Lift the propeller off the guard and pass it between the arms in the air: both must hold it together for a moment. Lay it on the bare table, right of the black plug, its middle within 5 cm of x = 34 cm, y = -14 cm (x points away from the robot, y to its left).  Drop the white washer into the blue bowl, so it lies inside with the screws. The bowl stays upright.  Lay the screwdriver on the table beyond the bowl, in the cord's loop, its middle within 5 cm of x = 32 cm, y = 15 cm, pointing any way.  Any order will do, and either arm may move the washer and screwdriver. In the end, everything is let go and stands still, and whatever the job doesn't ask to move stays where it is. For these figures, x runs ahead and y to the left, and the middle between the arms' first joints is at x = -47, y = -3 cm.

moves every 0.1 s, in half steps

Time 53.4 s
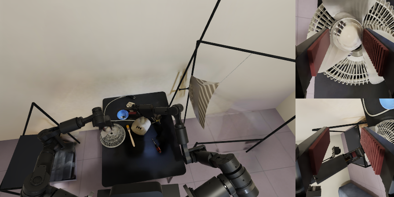C551 R463742412417546530543589483043e567753332 L421786398496599516596499529045e355712347

L500500500500500500490
L500500500500500500490
L500500500500500500495
L500500500500500500495
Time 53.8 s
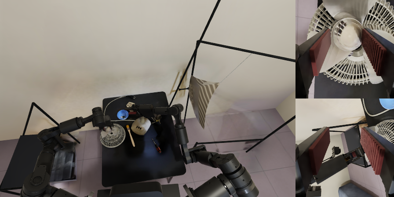C551 R463742412417546530543589483043e567753332 L421786398496599516596499529043e355712347

L500500500500500500495
L500500500500500500505
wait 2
L500488500
L500476500
L509450511498494498500
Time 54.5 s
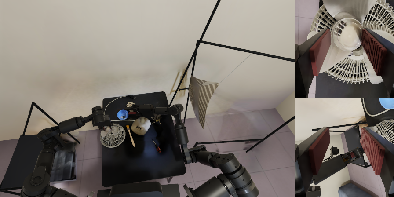C551 R463742412417546530543589483043e567753332 L421783398495599516596500529043e356710348

L516428521496490494500
L531412540495482488500
L542404555491474485500
L546412560491472483500
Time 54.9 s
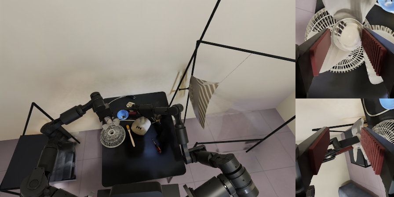C551 R463742412417546530543589483043e567753332 L425768406500599511591495541043e362703353

L546418558491472483500
L535436547493478487500
L531448536495482490500e547472514
L522464524497488492500e533484509
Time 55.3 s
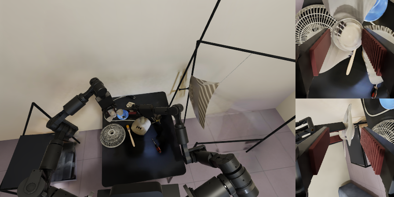C551 R463742412417546530543589483043e567753332 L433755416509599507581489557043e373695358

L515478515498494496500
L506490506
hold
hold
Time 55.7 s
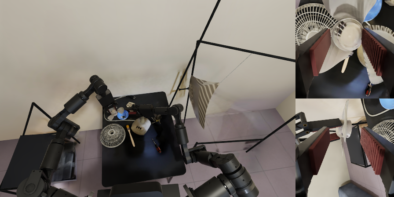C551 R463742412417546530543589483043e567753332 L435752418511599506579488559043e375693358

hold
R490506503
R479512508
R460520519e507490517
R446528524e506486523
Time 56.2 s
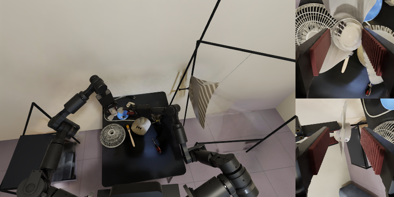C551 R459745415417546530542589481043e567753333 L434752418511599506579488559043e375693358

R450530520
R457524517
R469516512
R479510508e512490521
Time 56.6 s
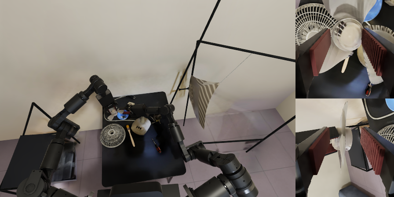C551 R449750419417546530542589481043e565750336 L434752418511599506579488559043e375693358

R490504503500502500495e519494519
R498502502500500498495
R500500500500500498495
R500498500500500500492
